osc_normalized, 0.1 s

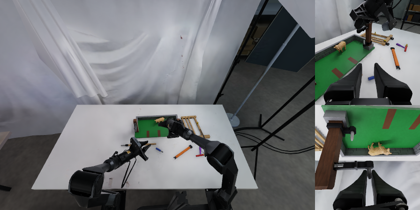R 444 -34 170, 69 12 -71, -12 99 5, 8. L 281 109 161, 59 -73 -33, -78 -63 0, 23. Camera -99 50 967, 66 -1 -75, -2 -100 -1

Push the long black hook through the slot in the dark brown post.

[0.000, 0.003, -0.001, 0.000, 0.000, 0.000, 1.00, 0.000, 0.000, 0.000, 0.000, 0.000, 0.000, 0.55]
